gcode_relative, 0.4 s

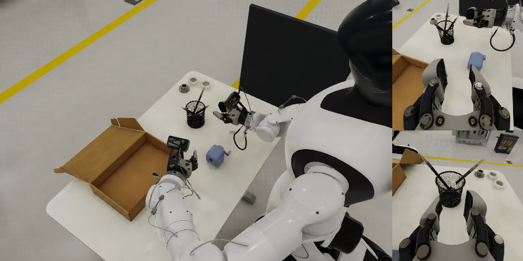R 477 -167 139, 99 0 -17, 1 -100 6, 40. L 431 122 207, 27 -93 -26, -96 -28 0, 40. Camera 47 666 1126, 35 -54 -77, -84 -54 0

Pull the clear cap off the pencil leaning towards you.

T1 G91 G1 X21.1 Y-0.7 Z1.3 A0.2 B-0.2 C-0.4 S34.2
